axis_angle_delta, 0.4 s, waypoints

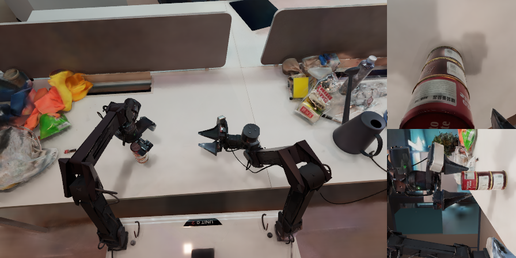R 320 -19 160, 13 99 -1, -1 0 -100, 87. L 328 245 106, -2 1 -100, -65 -76 1, 86. Camera -89 20 911, 52 -1 -85, -5 -100 -2

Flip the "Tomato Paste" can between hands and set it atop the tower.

right position: 0.0 0.0 0.0; rotation: -0.55 0.50 -0.67 0.1; gripper: 8.8
left position: 0.0 0.0 4.6; gripper: 8.8
